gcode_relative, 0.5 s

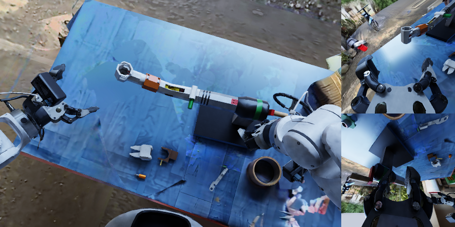R 433 -192 169, 21 21 -95, -71 70 0, 37. L 470 257 210, 80 -54 -27, -60 -73 -32, 119. Camera 232 -15 857, 30 5 -95, 17 -98 0

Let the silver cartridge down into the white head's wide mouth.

T1 G91 G1 X-5.3 Y-92.4 Z-26.9 A-0.4 B1.3 C-32.0 S36.0
T2 G91 G1 X0.0 Y0.0 Z0.0 A0.0 B0.0 C0.0 S120.1
